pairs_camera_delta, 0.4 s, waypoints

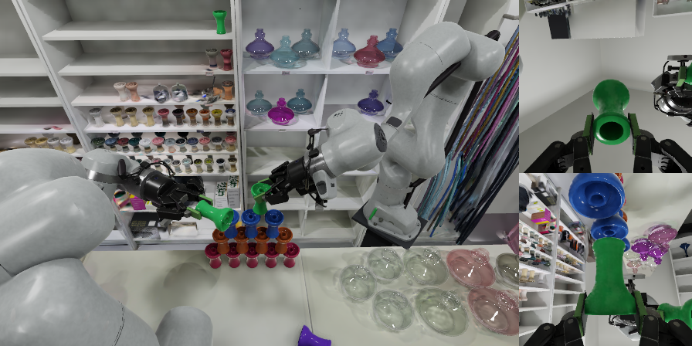R 4 53 816, -77 39 51, -18 63 -75, 55. L -141 89 727, 87 32 -37, 49 -57 67, 43. Camera 1136, 0 -76 -65

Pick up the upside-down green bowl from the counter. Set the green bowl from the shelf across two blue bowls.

R: position x=+5 y=+1 z=+5 rotation rx=+0.2 ry=-0.7 rz=+1.2 grip=-40 | L: position x=-1 y=+1 z=+0 rotation rx=+0.0 ry=-0.1 rz=+0.2 grip=-40
